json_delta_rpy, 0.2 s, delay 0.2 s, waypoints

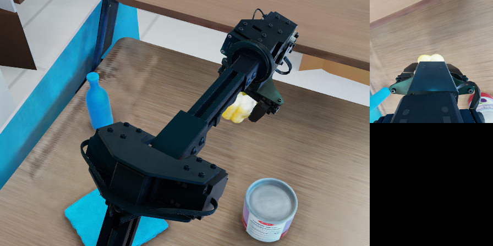R 451 3 69, 11 22 -97, -19 -95 -23, 44. Camera 7 -127 572, 57 29 -77, 45 -89 0

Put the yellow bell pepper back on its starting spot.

{"arm": {"position": {"x": 22.2, "y": 21.2, "z": -24.8}, "rotation": {"roll": -0.5, "pitch": 0.0, "yaw": -1.9}, "grip": 0.60}}
